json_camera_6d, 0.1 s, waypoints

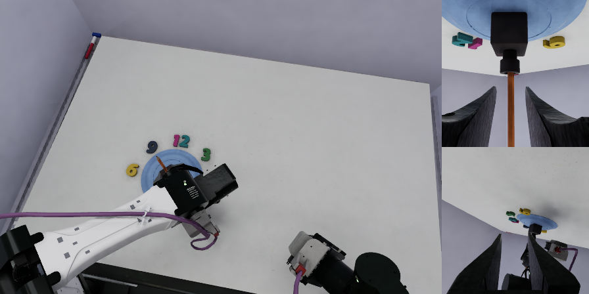R 165 202 603, -54 -40 74, -60 80 -1, 32. L -128 67 700, -28 -7 96, -82 53 -21, 31. Camera 779, 0 -36 -93
{"right": {"position": [0.165, 0.202, 0.603], "rotation": [0.588, 0.454, 0.669, -0.604, 0.797, -0.011], "gripper": 0.032}, "left": {"position": [-0.128, 0.067, 0.700], "rotation": [0.490, 0.846, 0.209, -0.824, 0.528, -0.206], "gripper": 0.031}}

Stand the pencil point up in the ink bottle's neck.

{"right": {"position": [0.164, 0.201, 0.600], "rotation": [0.584, 0.457, 0.671, -0.608, 0.794, -0.012], "gripper": 0.032}, "left": {"position": [-0.119, 0.078, 0.691], "rotation": [0.501, 0.842, 0.198, -0.818, 0.536, -0.208], "gripper": 0.032}}
